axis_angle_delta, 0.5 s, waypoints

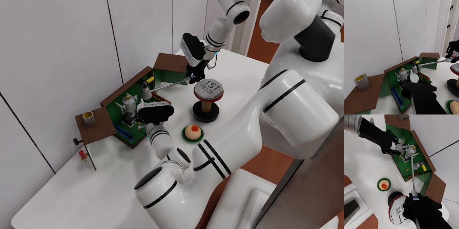R 337 -82 203, 37 -2 -93, 79 -52 32, 24. L 408 112 171, 72 -60 -36, -67 -72 -14, 32. Camera 6 583 849, 34 -56 -76, -85 -53 0

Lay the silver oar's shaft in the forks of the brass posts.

right position: -0.1 1.4 -0.6; rotation: -0.39 -0.29 0.87 2.6; gripper: 1.6
left position: 0.2 -0.7 0.6; rotation: -0.62 -0.47 -0.63 1.7; gripper: 2.1
